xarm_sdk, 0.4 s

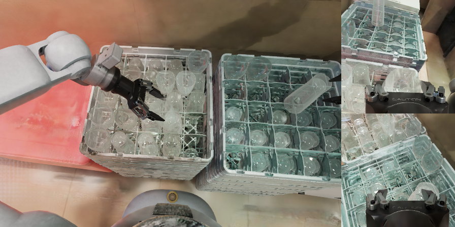R 459 -431 1013, 20 48 -85, 91 -41 -2, 75. L 376 48 976, -12 -73 -68, -98 -4 21, 74. Camera 124 6 1590, 36 3 -93, 8 -100 0
right.set_servo_cartesian([459.2, -430.6, 1013.1, -179.0, -31.5, 65.1])
right.set_gripper_position(628)
left.set_servo_cartesian([375.5, 48.5, 975.5, 162.7, -44.8, -75.3])
left.set_gripper_position(626)

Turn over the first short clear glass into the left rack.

right.set_servo_cartesian([425.2, -318.0, 996.9, -155.1, -47.1, 47.0])
right.set_gripper_position(634)
left.set_servo_cartesian([392.9, 46.1, 972.3, 120.6, -54.0, -25.6])
left.set_gripper_position(283)
